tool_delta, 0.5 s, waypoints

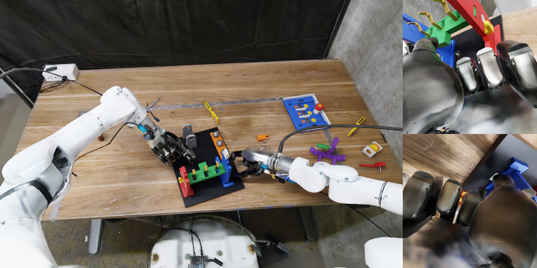R 118 835 401, -54 83 -15, 25 -1 -97, 22, tips -17 -149 238, -16 -180 239, 3 -143 142, 23 -147 143, 40 -148 124. L -31 764 406, 74 9 -67, -9 100 3, 35, tips -45 144 233, -44 188 232, -19 151 138, 1 153 133, 18 163 120. Camera 875, 0 83 55, 100 0 0

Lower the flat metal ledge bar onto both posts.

R523491437511518524507t499502501i500498500m500500500 L538469442481513521502t500500500i500500500m500500500
